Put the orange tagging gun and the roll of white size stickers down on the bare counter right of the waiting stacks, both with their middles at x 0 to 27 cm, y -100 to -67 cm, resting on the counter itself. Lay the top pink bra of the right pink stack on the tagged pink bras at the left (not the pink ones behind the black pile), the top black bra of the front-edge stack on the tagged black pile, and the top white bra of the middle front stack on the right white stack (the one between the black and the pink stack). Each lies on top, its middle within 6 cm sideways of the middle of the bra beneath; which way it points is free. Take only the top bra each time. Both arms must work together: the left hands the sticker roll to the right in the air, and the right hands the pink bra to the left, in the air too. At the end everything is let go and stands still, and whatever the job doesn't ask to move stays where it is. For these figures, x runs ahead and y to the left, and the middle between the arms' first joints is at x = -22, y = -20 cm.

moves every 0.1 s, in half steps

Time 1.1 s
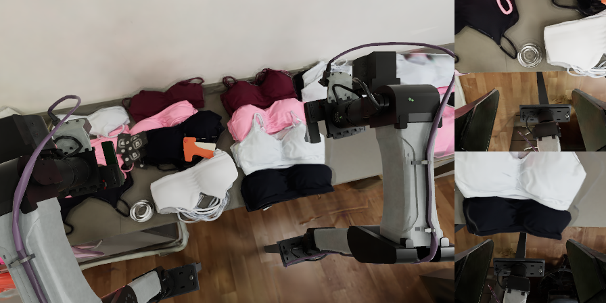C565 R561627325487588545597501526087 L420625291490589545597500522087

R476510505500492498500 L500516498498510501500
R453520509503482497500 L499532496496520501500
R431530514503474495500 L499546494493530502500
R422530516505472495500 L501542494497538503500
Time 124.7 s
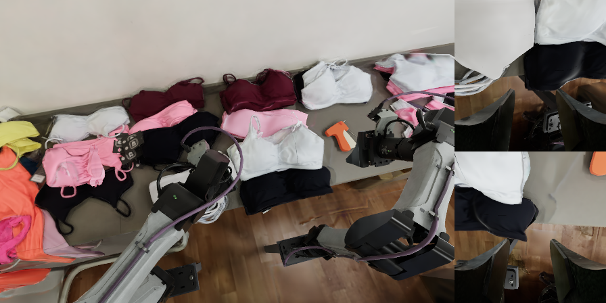C565 R597653318473584547595517525048 L496655298522580556587458526049

R491602496480494542500 L545524476491504510500
R486602497480496540500 L550540481491504510500
R482596498480498539500 L551544485492504508500
R479572501486500534500 L542544496497500505500
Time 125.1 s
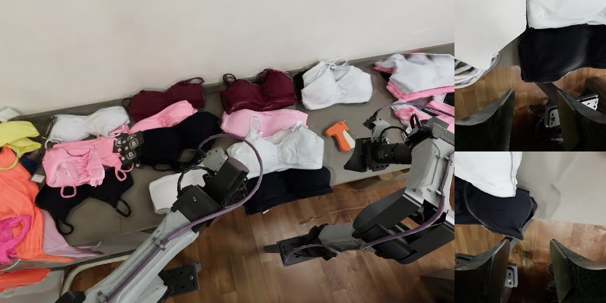C565 R600664317466586538593527524048 L503659294522583551590462523049

R477550503493500529500 L534540504
R473536502495500528500 L531540507
R471536499495502528500 L527540508
R469534499493502527500 L522536509
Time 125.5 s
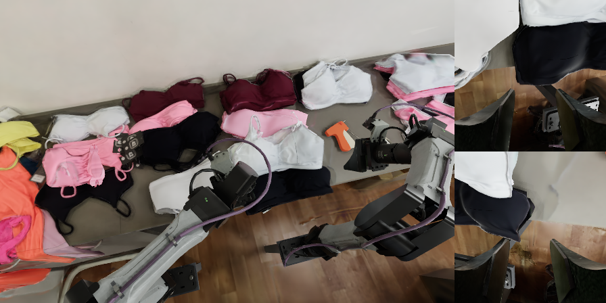C565 R600665317465586538593526525048 L507663293522583552590462523049

R469534499493502529500 L519532507
R471528501496502526500 L517530506
R474514504499502520500 L518530504
R480500506503502515500 L516532504
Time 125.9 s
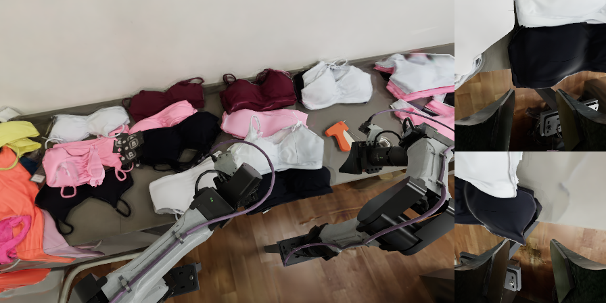C565 R598670316458584534590536523048 L510666294522582552589461523049

R488494507504502509500 L516532504
R491496504502502507500 L512528503
R496498501 L507522504
L504520501
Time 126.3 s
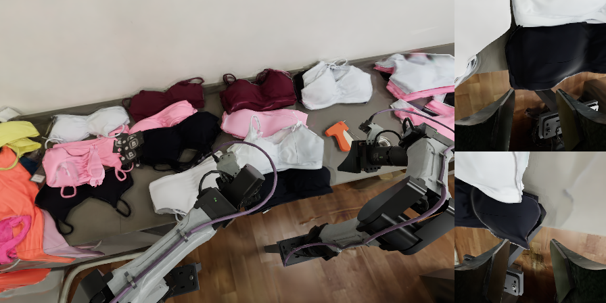C565 R597669317456582536589538524048 L511667294522582553589461524049

L502518500
L502520500497498505500
L500520500497498505500
L500516500
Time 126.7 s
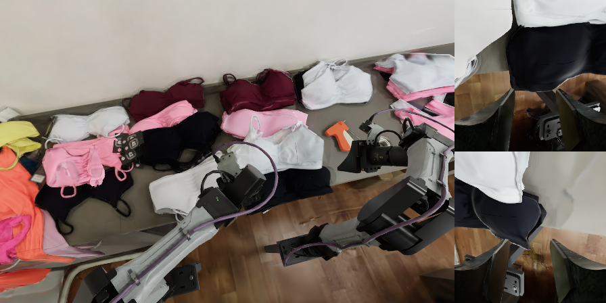C565 R597669318455582536589538524048 L512668294521583552589462524049

L500508500
hold
hold
hold
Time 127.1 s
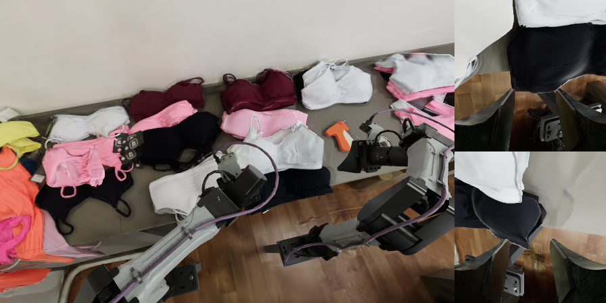C565 R597669317455582536589538523048 L512669295520583552590463525049

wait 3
R498522501 L493524502500502500500
R497542503 L488548505
R498562510 L483572510500506500500
R503566521503498495500 L486572515500508498500
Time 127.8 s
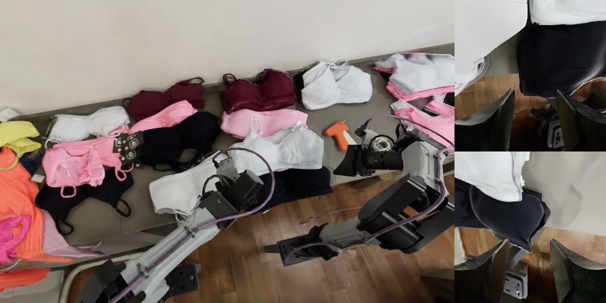C565 R595676315453582533588542521048 L509678293518585550590466526049

R510548525508498492500 L493546519503508495500
R512544528509496490500 L504534519504510493500
R508540527509496490500 L508528516506510493500
R505542524508496492500 L507532514503510495500
